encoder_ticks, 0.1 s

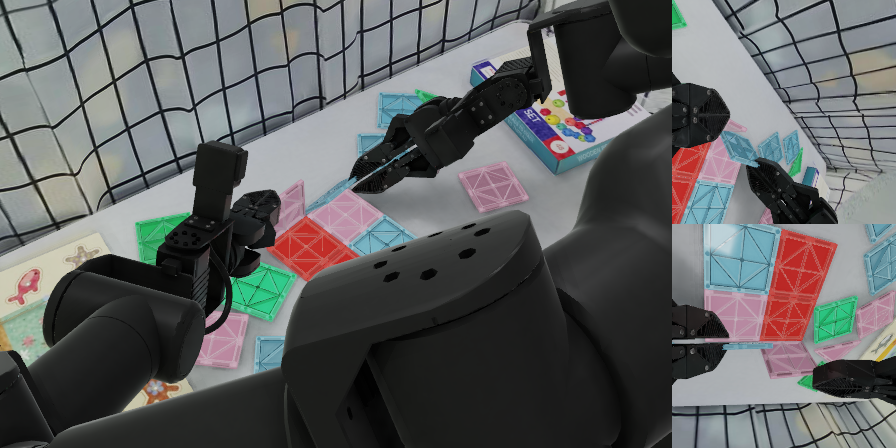R joints -46 -48 77 -93 6 5 22, 502 -66 56, 41 60 -69, 78 17 61, 6. L joints -54 52 -92 -93 58 -2 -3, 505 68 90, 54 -71 -46, -80 -60 -1, 0. Camera -108 381 872, 53 -36 -77, -56 -83 0
1524,1500,2921,993,2111,2107,2301,6,1429,2636,998,990,2703,2022,2019,0

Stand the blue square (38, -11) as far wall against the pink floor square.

1526,1502,2922,992,2112,2111,2299,0,1429,2636,998,990,2703,2022,2019,0
